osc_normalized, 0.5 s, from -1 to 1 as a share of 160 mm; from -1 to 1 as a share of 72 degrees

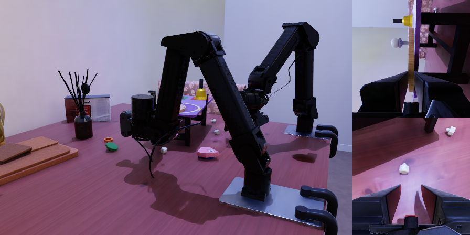R 233 -81 37, 65 -21 -73, -23 -97 7, 36. L 380 162 125, 33 -94 0, -1 0 -100, 10. Camera -182 944 362, 52 -81 -25, -84 -54 0

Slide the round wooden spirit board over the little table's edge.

[0.000, 0.001, -0.005, -0.001, 0.004, 0.000, 0.16, -0.003, 0.040, -0.002, 0.001, -0.004, 0.002, 0.48]
